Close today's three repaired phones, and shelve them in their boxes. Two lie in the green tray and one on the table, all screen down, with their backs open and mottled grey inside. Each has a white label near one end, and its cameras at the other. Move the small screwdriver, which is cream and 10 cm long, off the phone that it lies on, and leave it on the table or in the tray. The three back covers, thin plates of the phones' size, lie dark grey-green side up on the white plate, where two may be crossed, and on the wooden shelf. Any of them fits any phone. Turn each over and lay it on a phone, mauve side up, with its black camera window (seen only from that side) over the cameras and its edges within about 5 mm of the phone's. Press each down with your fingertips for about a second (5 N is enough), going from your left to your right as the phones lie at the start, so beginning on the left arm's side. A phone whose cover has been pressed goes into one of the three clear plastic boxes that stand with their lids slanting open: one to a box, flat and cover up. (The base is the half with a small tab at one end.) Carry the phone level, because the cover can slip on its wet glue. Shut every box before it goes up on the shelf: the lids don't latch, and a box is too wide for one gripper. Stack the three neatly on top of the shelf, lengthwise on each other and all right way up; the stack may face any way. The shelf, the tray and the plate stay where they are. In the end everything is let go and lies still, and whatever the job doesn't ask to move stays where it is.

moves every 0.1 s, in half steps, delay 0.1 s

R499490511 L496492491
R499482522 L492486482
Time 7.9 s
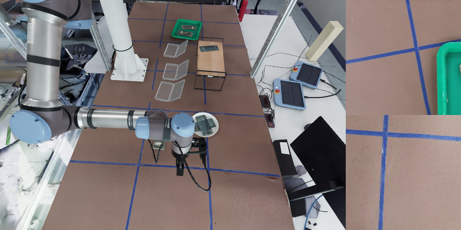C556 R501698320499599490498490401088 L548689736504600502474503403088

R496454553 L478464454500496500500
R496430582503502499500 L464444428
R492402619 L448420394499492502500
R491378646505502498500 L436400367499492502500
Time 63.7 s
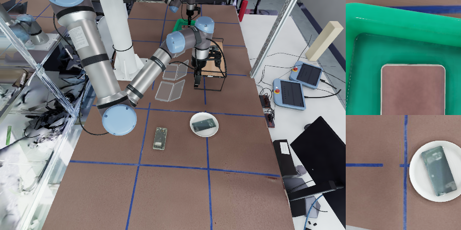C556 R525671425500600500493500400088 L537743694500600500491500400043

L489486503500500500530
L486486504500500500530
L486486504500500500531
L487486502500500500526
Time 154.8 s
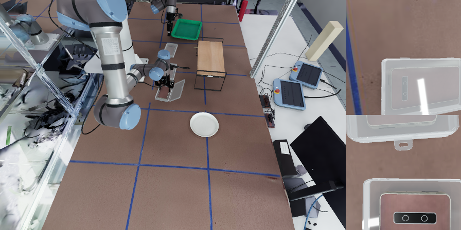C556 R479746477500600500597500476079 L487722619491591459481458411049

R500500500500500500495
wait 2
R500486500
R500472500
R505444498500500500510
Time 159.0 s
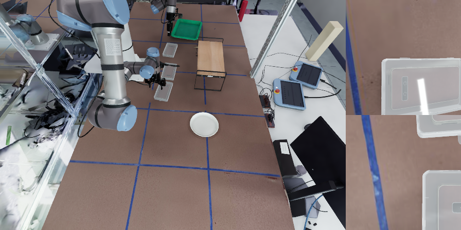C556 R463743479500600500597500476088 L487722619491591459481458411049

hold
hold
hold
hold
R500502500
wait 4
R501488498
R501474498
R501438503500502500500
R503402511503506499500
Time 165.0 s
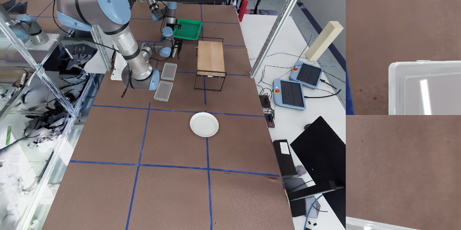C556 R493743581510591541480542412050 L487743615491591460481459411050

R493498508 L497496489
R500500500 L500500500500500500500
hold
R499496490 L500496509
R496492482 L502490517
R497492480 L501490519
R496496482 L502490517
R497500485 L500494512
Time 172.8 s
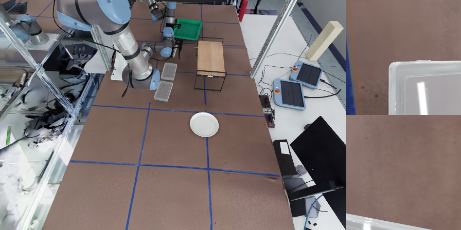C556 R493743582508590542483543411050 L486743616492590458484457411050

R497498505 L499496493
R497498505 L498496495
R497498505 L501496494
R497496505 L501496494
R497496505 L501496494
R497496505 L501496494
R497496505 L501496494
R497496505 L501496494
R496496507 L499496493
R496496507 L499496493
R497496505 L499496493
R497496505 L499496493
R497496505 L499496493
R497496505 L499496493
R497496505 L499496493
R497496505 L501496494
R497496505 L501496494
R496496507 L501496494
R496496507 L499496493
R496496507503500499500 L499496493
R496496507 L500496491
R496496507 L500496491
R496496507 L500496491
R496496507 L500496491
R494496506 L499496493
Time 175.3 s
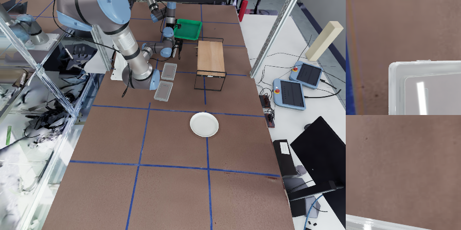C556 R493743582509590542483543411050 L486743616492590458484457411050

R494496506 L499496493
R494496506 L499496493
R494496506 L499496493
R494496506 L500496491
R494496506 L500496491
R494496506 L500496491
R494486506 L499486493
R494478506 L499478493
R494464506 L499464493
R496452507 L501452494
R496450507 L501452494
R498452508 L502454492
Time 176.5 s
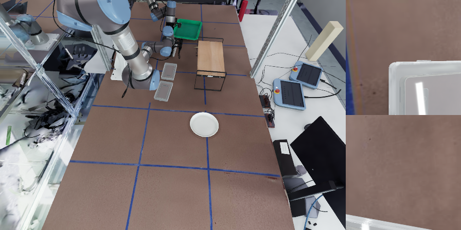C556 R493740582509590542483543411050 L486740616492590458484457411050

R496462507 L501466494
R496474507 L501476494
R496482507 L499484493
R496486507 L499488493
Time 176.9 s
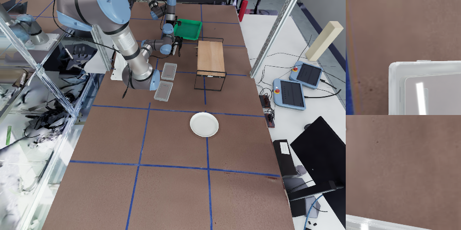C556 R493736582509590542483543411050 L486736616492590458484457411050

R496490507 L501492494
R496490507 L501492494
R496492507 L501494494
R496492507 L501494494
R499484497 L502486483
R502476488 L505478473
R508454464 L510456448
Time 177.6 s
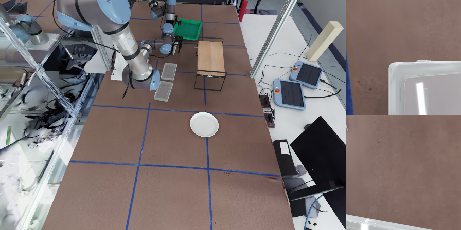C556 R493736582509590542483543411050 L486736615492590458484457411050

R513436443 L514438428
R516420425502496501500 L519422410
R520410413 L522410398496498500500
R522404405 L524406390
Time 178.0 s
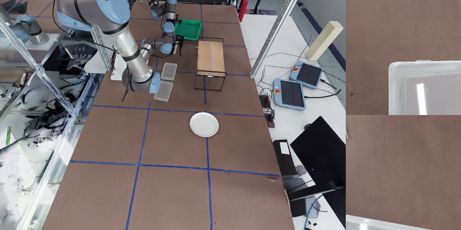C556 R495730575508590542483543411050 L488730609492590458484457411050

R523402403 L525402388
R529404402503496499500 L530404387
R531406401 L535406387498498499500
R539412403 L542410386
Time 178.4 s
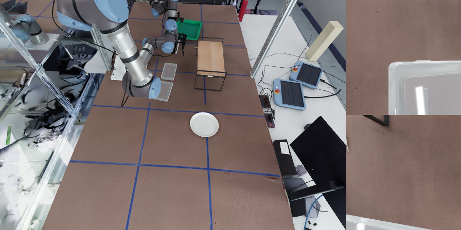C556 R498719563508590542484543411050 L491720596492590457486457411050

R545414401503496499500 L546414386
R553420403 L554418388
R557424404 L560422389498498499500
R566428404504496502500 L568428389
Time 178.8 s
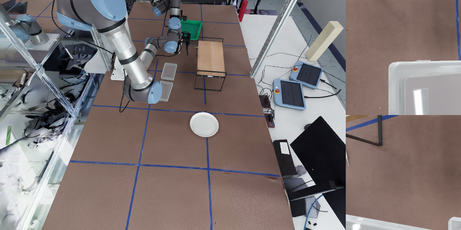C556 R504710550508590542485543411050 L496710584493590458486457411050

R571432404 L574432390
R577436405502494501500 L578436390
R580438404 L583438390498498499500
R576442411 L579444397
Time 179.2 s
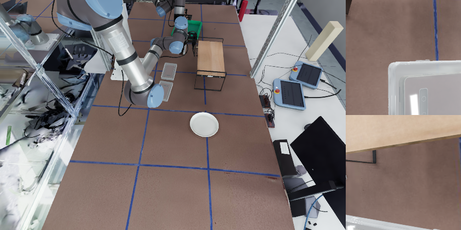C556 R513703538507590543486543411050 L505702571493590457487457411050

R572446418 L575448404
R556456435 L561456422
R542464452 L547466439
R525476470 L532476458
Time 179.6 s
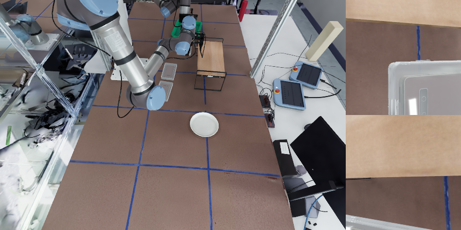C556 R522697527507590542487543411050 L514697560494590457488457411050

R512484486 L519484474
R505490496 L510488482
R499494502 L504492489
R497496505 L502492492
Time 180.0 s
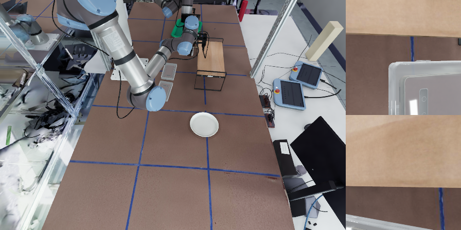C556 R525695524507590543487543411050 L517695557494590457488457411050

R496496507 L501494494
R496496507 L501494494
R496496507 L501494494
R510496503 L515494490
R524496502 L527496488
R560496494 L563496480497500501500
R594496487503496499500 L596498475
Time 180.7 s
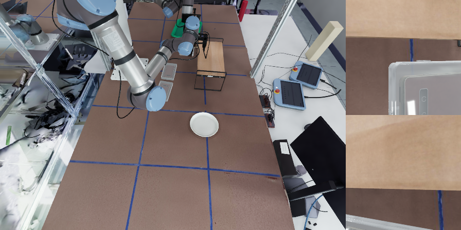C556 R527695523506590542487543411050 L518695556494590457488457411050

R621496482 L623498467
R640496478 L643498464498498499500
R650496475 L654496461
R656496473 L658496461
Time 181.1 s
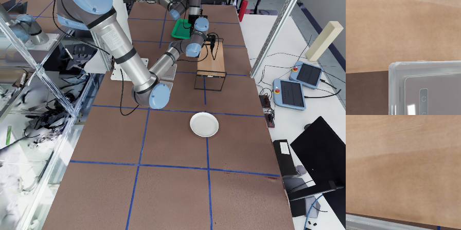C556 R540696520506590543488543411050 L531696553494590457489457411050

R656498473 L658498461
R653500474502496501500 L655500462
R622514480 L627514467
R594528485 L598528474
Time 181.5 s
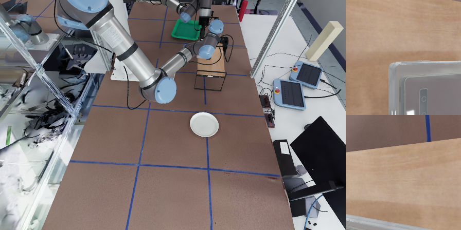C556 R561696516506590543488543411050 L552696549494590457490457410050

R560534494 L563534480
R534536500 L537536486
R516526504 L521526491
R506516506 L510516494
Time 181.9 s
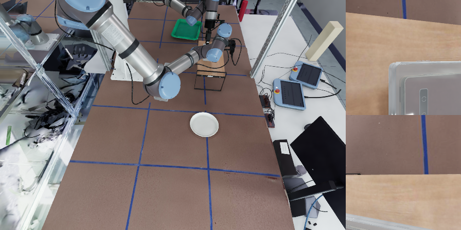C556 R569701514505590543488543411050 L560701547494590457490456411050

R501508507 L503510495
R498504508 L500504496
R498502508 L500502496
R498500508 L498500495
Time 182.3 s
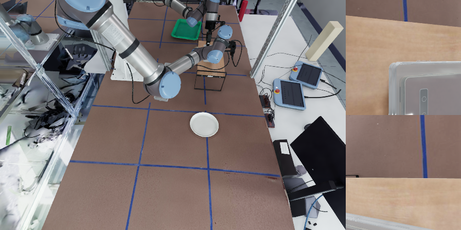C556 R569702514505590543489543411050 L560702547495590457490456411050

R496498507 L498498495
R495498509 L498498495
R495498509 L498498495
R495504509 L498504495
R495510509 L498510495
R495516509 L497516496
R495520509 L497520496
R495520509 L497520496
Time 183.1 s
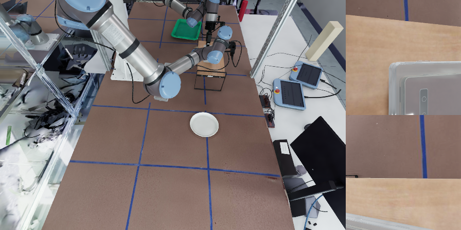C556 R569703514505590543489543411050 L560703547495590457490456411049

R495518509 L497518496
R494514511 L497514496
R494508511 L497508496
R494504511 L497504496
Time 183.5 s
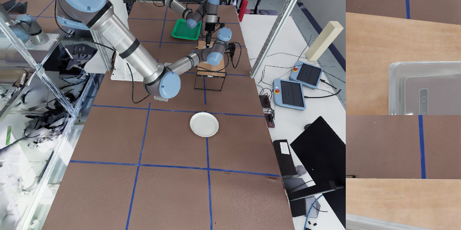C556 R569705514505590543489543411050 L560705547495590457490456411050

R495502509 L498502495
R495500509 L498500495
R495500509 L498500495
R495498509 L498500495
R495498509 L498498495
R496500507 L498500499
R496502503498498499500 L496502503503500499500
R497502496 L498502508
R496504491 L497502514
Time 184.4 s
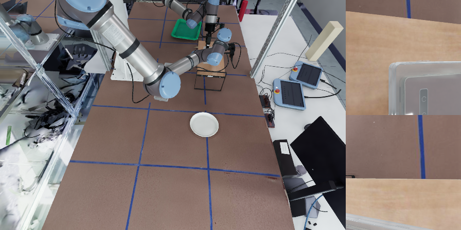C556 R569706514505590543489543411050 L560706547495590457490457411049

R495496484 L497498521
R496492475 L501492528
R494460469 L501462532
R493428467 L500430534
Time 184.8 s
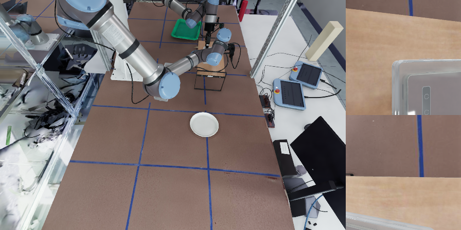C556 R568706513505590543490543410050 L560706549495590458489457410049

R458420473 L466422529
R426422478 L433422523
R375442487 L382442515
R338460492 L343460508
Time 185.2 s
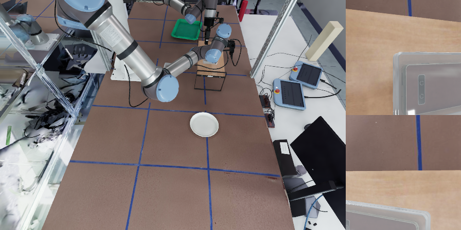C556 R565697509505590542490543410050 L557697552495591458489457410049

R308478498 L312478502
R291486500 L293486499
R283492500 L287494498
R281496501 L285498497
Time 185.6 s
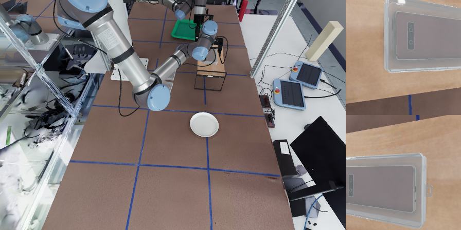C556 R543694509505590542490543410050 L536694552495591458489457410049

R291514500499502502500 L293516494
R300532500 L303534493
R319564497 L322566492500502500500
R336594495499504502500 L339594490500504500500
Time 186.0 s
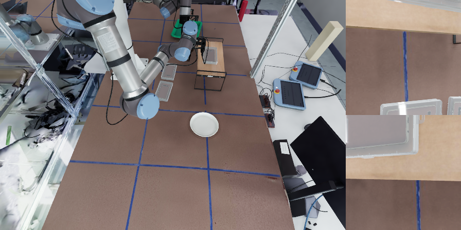C556 R518695509505591542489542410050 L511695551495591458489458410049

R362616493500506500500 L364618487
R381632492500506500500 L383632484500506500500
R404626493500506500500 L406628485
R421616494 L423620487500506500500
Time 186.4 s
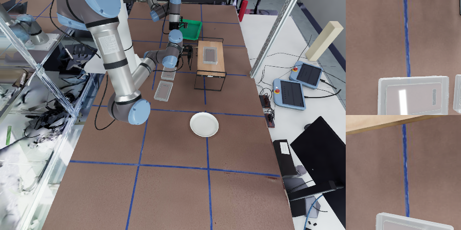C556 R501708509506591542487542410050 L494708549494590458488457410049

R442594493 L443596492
R457572495 L458572493
R472548496 L474548497
R483530498 L485530499
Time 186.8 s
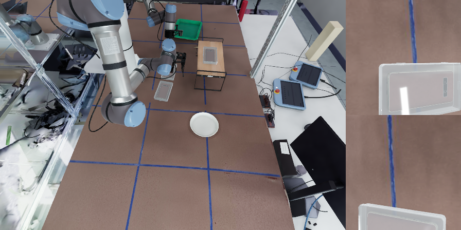C556 R493720508506591542486542410050 L486720548493590458486457411049

R492516498 L493518501
R496508498 L496510503
R498504499 L498506504
L499504502
